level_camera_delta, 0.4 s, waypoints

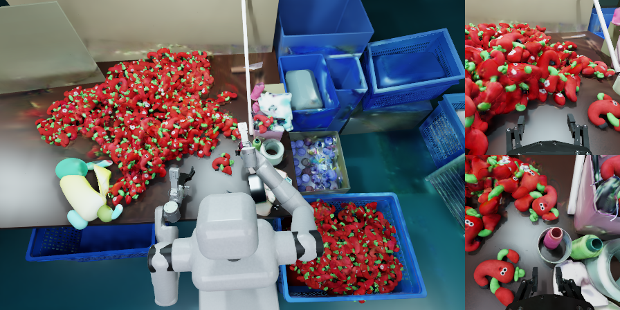R 27 1208 653, -9 81 58, 99 0 15, 28. L -270 1212 553, 8 30 95, 100 -2 -7, 70. Camera 1332, -2 89 46, 100 2 0

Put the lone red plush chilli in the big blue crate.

R461504495501451494521
